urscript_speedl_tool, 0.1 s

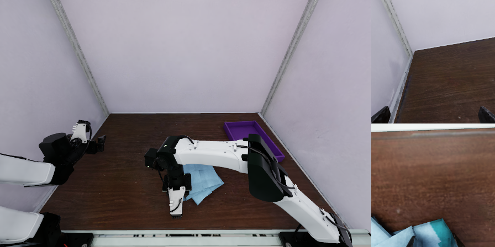R -23 554 228, 9 98 -16, -100 9 -1, 36. L -435 445 452, -5 24 97, 98 18 0, 94. Camera 575, 0 63 78, 100 0 0

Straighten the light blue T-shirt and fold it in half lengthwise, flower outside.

speedl(in_tool([-0.005, 0.009, 0.024, -0.02, -0.04, 0.00]), a=5) # right
rq_move(157) # right
speedl(in_tool([0.000, 0.000, 0.000, 0.00, 0.00, 0.00]), a=5) # left
rq_move(0) # left
